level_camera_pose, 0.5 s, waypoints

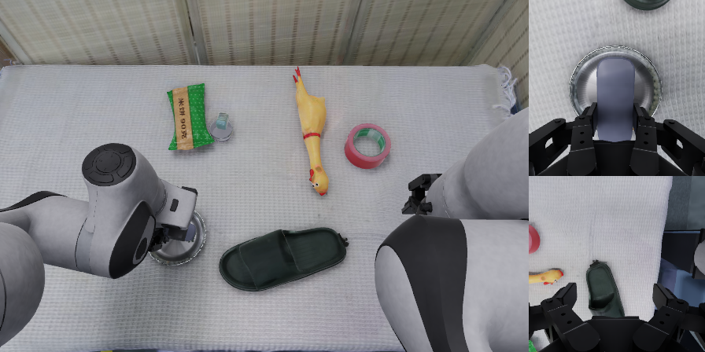R 221 554 126, 1 100 1, 1 1 -100, 85. L -201 792 210, 0 100 0, -20 0 -98, 37. Camera 863, 1 92 38, 100 -1 0
R555638282501600501501501400085 L450698302500600500480500402037

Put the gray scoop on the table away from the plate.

L450697302500600500479500402000
